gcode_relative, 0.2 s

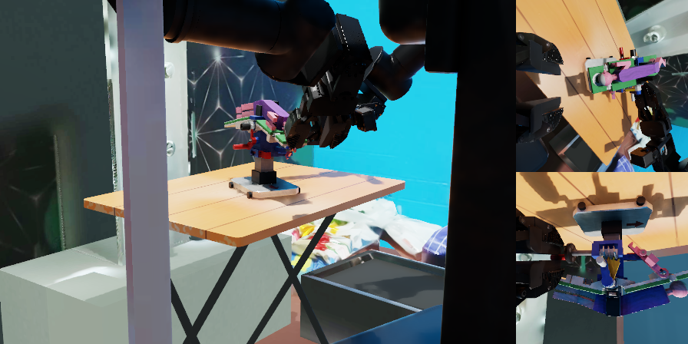R 445 -58 101, 26 94 -24, 6 23 97, 9. L 177 69 131, 64 -29 -71, -42 -91 0, 35. Camera -696 858 311, 78 -60 -20, -61 -79 0

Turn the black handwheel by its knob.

T1 G91 G1 X0.8 Y0.4 Z3.7 A0.3 B-0.3 C1.7 S0.0
T2 G91 G1 X0.0 Y0.0 Z0.0 A0.0 B0.0 C0.0 S36.5
